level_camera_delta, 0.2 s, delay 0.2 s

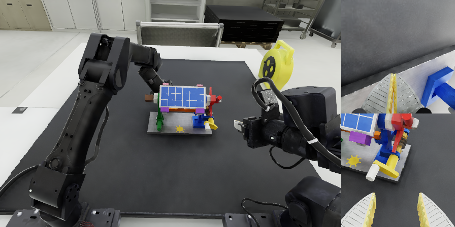R 212 337 360, -27 52 81, 95 1 31, 33. L 24 479 612, 59 80 -12, 81 -58 8, 0. Camera 522, 2 65 76, 100 -4 0

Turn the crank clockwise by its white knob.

R500500500500500500501 L499519498499500500500
